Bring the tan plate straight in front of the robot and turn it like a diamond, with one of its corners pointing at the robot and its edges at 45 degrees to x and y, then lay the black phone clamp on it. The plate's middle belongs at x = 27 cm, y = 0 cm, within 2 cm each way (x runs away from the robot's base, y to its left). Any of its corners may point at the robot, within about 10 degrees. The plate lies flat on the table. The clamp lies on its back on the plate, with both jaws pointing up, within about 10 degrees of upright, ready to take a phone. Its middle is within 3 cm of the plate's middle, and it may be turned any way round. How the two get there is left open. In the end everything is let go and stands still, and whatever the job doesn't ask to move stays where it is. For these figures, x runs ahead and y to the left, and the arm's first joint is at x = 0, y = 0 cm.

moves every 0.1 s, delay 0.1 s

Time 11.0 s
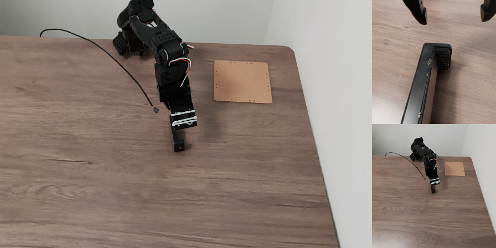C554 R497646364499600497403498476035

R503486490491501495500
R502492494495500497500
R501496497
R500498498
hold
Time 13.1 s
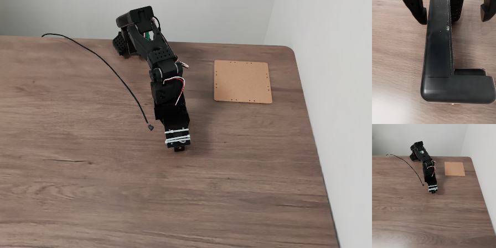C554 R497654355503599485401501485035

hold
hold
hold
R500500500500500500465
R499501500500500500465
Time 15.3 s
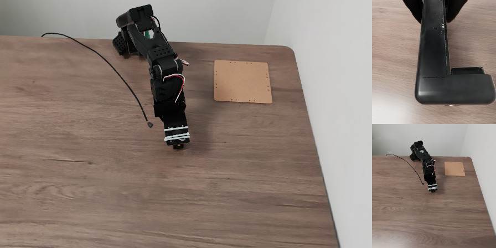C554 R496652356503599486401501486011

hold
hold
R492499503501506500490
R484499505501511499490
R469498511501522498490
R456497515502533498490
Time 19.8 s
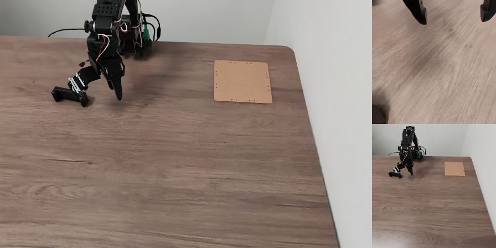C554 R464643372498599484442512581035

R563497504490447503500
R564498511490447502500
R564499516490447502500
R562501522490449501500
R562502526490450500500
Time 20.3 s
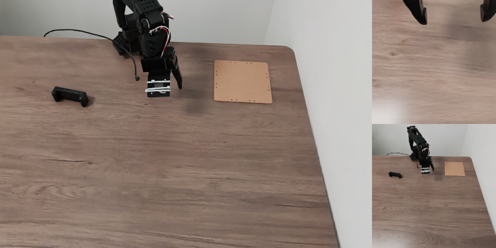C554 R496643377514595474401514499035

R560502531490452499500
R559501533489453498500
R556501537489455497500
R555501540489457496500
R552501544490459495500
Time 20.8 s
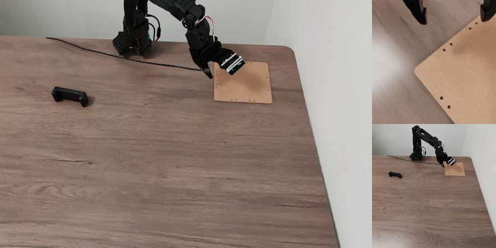C554 R525647393534592479434507425035

R549501545490461495500
R544500543491466494500
R540500540492470493500
R536499537492473494500
R532499535493476494500
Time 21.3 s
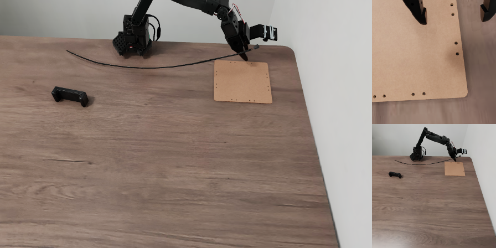C554 R547650412548587491488496401035

R523497526495483495500
R516496519497488496500
R510495511498493497500
R505495506499496497500
R502494504499498498500
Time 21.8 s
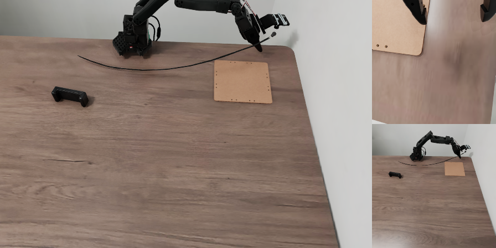C554 R555651421553585496507490401035

R502495504499498498500
R503494504499498497500
R502494504499497498500
R501496502
R501497501
R501498501
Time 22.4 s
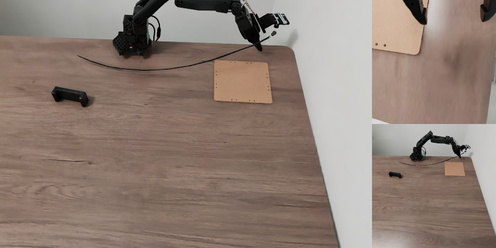C554 R555651421553585496509490401035

R501498501
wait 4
R501505500500501500465
R501510500500500500465
R502518500500500500477
R500528500
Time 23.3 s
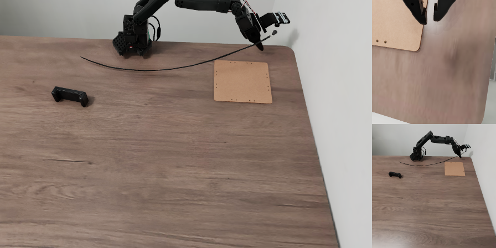C554 R556651422555584496510489401002

R499525498500501503500
R499517496
R500509488500504500500
R500505481500507499500
R499505475500509499500
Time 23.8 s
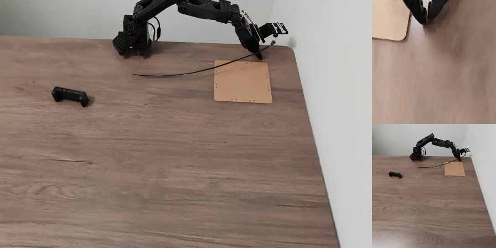C554 R557659421554584496510489401000

R498505470500510499500
R496506470500510500500
R496506470500510500500
R495506471501510500500
R494505471501510500500
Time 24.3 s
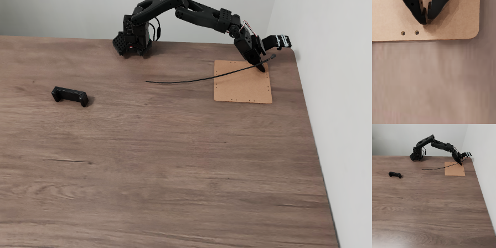C554 R557658407558580487494488401000

R492506470501510501500
R491505471500510501500
R490506472501510501500
R490506472501510501500
R488507473501510502500
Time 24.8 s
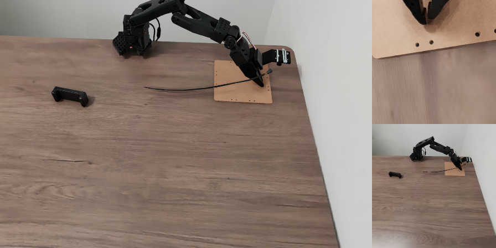C554 R554658393557579478479488403000

R486506473501510502500
R488506479501508502500
R491506486501506502500
R494506493502503502500
R495506496501502502500
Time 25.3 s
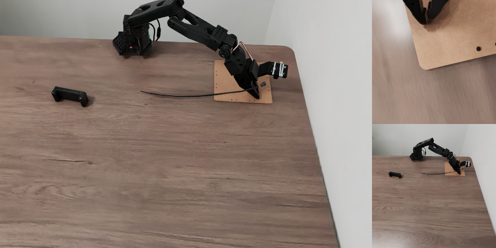C554 R551658384555579472469488406000

R496507497501502502500
R496506498502502502500
R496506498502502502500
R496506498
R496506499
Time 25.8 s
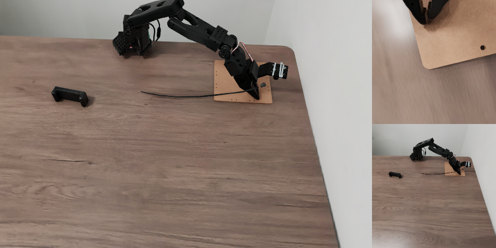C554 R551658383555579472468488406000

R497505499
R498503500
R498503500
R498503500
R498502500
R498502500
R499502500
hold
R499501500
hold
R499495501500499500521
R500489504500499500521
R503480512499494501517
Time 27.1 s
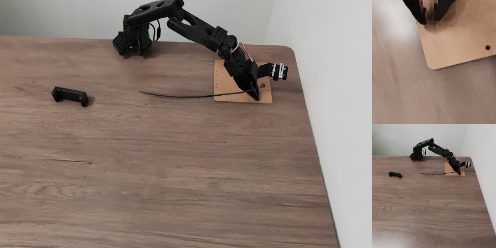C554 R551658383554579471468488406004

R508474524497488501505
R516473537492477500500
R521474545489470499500
R519480550489468499500
R518482549488468498500
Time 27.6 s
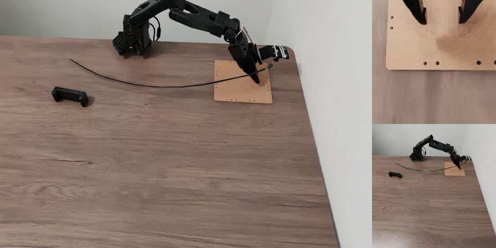C554 R551654396550585481498480402021

R513488547489469498500
R512491546490470497500
R509499532493480497500
R508506521496488497500
R506508510498494497500
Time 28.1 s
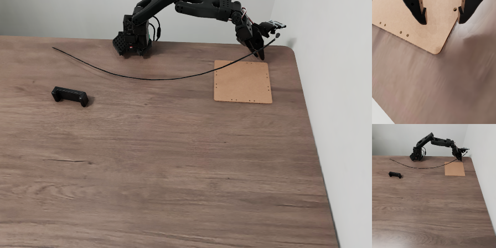C554 R555654414552585492540468414021

R507505508499496496500
R504504506499497497500
R503503506500497498500
R501503506
R501502506
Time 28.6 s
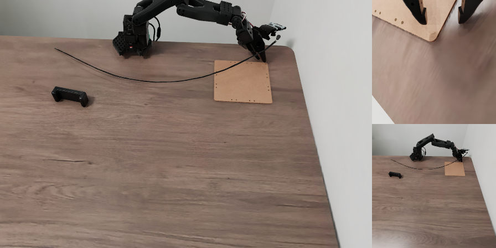C554 R557657415555583493541465416021

R501502506
R501502506
R501502506
R501502506
R500502506
R500501504
R500501503
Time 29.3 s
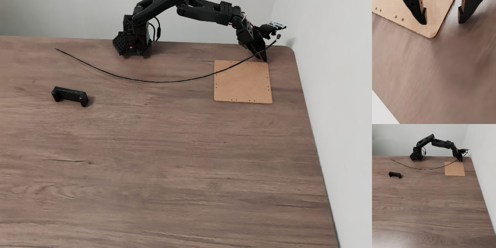C554 R557657416556582493541464416021

R500501502
hold
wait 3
R499501499500501500500
R500500497
R499501492500503500500
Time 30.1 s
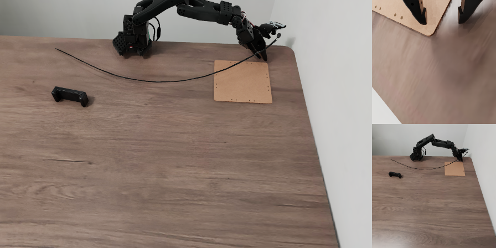C554 R558657416557582493542464417021

R499501488500504500500
R500500484500505499500
R500500482500506499500
R499500476500507499500
R499500470500509498500
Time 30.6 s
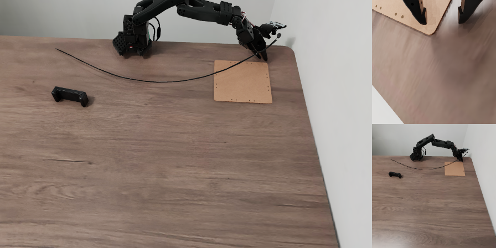C554 R558657415558581493541464416021

R499500467500511498500
R498500467500511498500
R496500465500511498500
R495500466500511498500
R493501467500511499500
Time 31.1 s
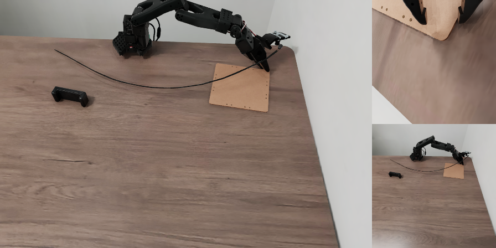C554 R558657405559579486530462413021

R493500466500511499500
R491500466500511499500
R490501466500511499500
R489501467500511500500
R488501468500511500500
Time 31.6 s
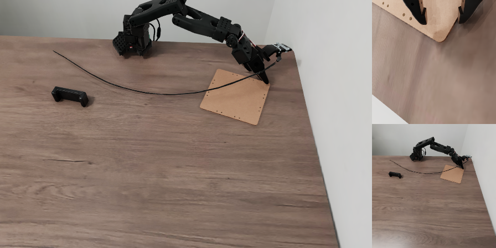C554 R556657394559578478518460410021

R489500473500509500500
R490501477500508500500
R492501483500506501500
R493501486501505501500
R494500488501505501500
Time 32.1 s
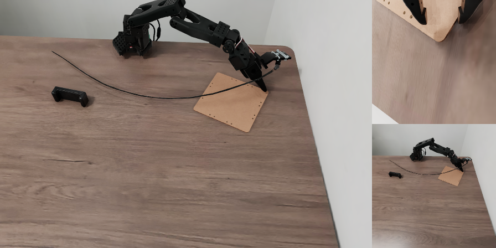C554 R554657388558577474512460409021

R494500488500504500500
R494500488500504500500
R494501489501504501500
R495500492501503501500
R497501495
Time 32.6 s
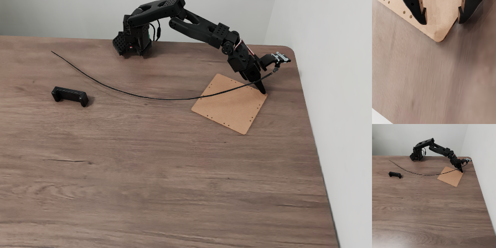C554 R553657386557577473510460409021

R498501497
R499500498
hold
hold
hold
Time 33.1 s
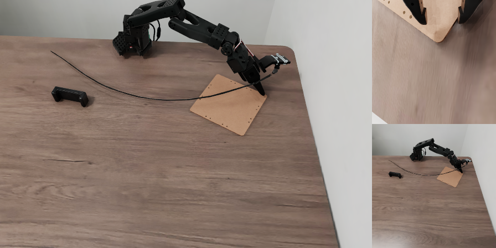C554 R552657385557578472509460409021

hold
hold
hold
R499500496499501499500
R498500492499502498500
R494500484499505498500
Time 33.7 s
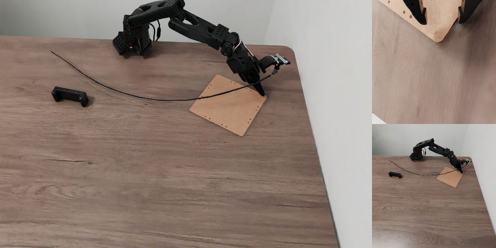C554 R552656384557577471508460409021

R491500480500507499500
R488500476500508500500
R488500477500508500500
R487500478500508500500
R486500479500507501500
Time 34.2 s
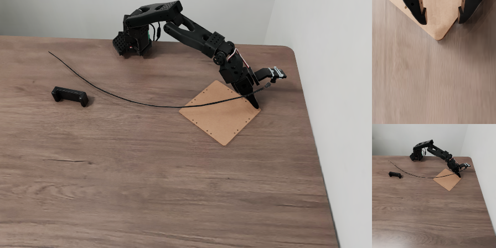C554 R547656374554576465497460409021

R484500480501508501500
R483500481501508501500
R482500482501508502500
R482500483502508503500
R479501483503508503500
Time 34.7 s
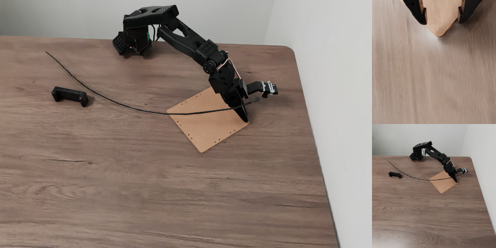C554 R540656364548577458485460410021

R479501483502508503500
R479501485502508503500
R479501486503508503500
R484501490502506502500
R488501493502504502500
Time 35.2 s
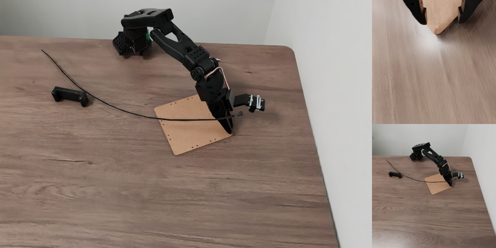C554 R530656356538581455474463411021

R494500498
R496501499
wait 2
R495501498501502501500
R491501495501503501500
R483501491502506502500
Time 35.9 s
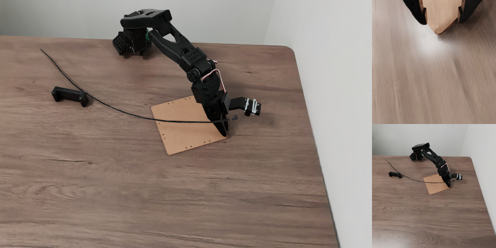C554 R527657354536582455472464411021

R477501489503508503500
R475501489504508503500
R474501490504509503500
R474501491504509503500
R474501493505508503500
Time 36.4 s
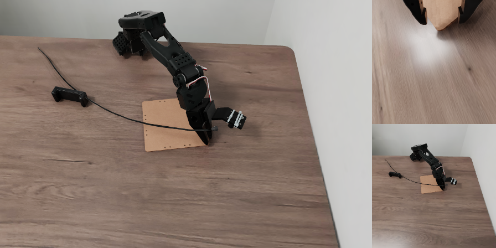C554 R516657348527585455461467414021

R473501494505508503500
R473502495506509503500
R473502497506508503500
R473502498505508503500
R472502500504508502500
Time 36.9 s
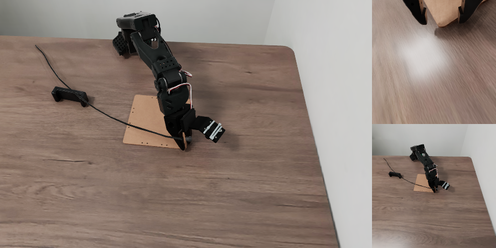C554 R502657344516590459449472419021

R472502502503508501500
R473502503502508501500
R473502505502508501500
R481501504501506500500
R489500502501503500500
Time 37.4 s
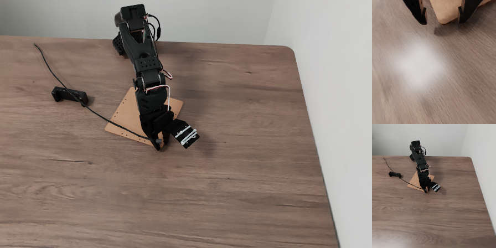C554 R489657345509591460438474426021

R499493498501500500500
R505486496500498500500
R510476500498496500500
R513468505496495499500
R515469522494491498500
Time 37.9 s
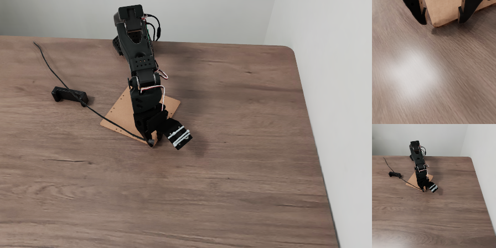C554 R486656348505595469436480426021

R517472537492488497500
R518481548493485498500
R517484551493484497500
R517489551493482497500
R517493547493481496500
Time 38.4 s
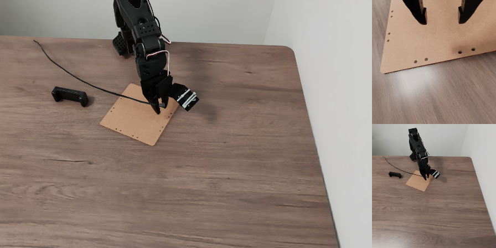C554 R489651369509596472448481417021

R514494532493484496500
R513492519493488495500
R511490506493492495500
R510490498493495495500
R510490495493497495500
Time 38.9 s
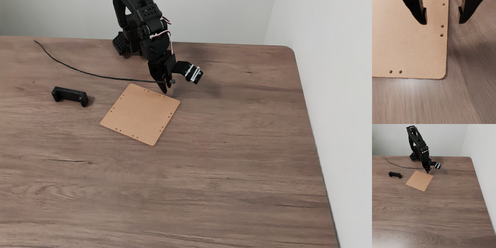C554 R492652383514596474463481409021

R510490495493497495500
R510489494493497495500
R510489494493497495500
R507493495495498497500
R504496497497498498500
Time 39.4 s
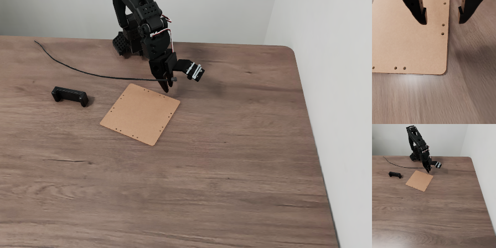C554 R493651383516594472464479409021

R503497498
R502498499
R501498499
R501498499
hold
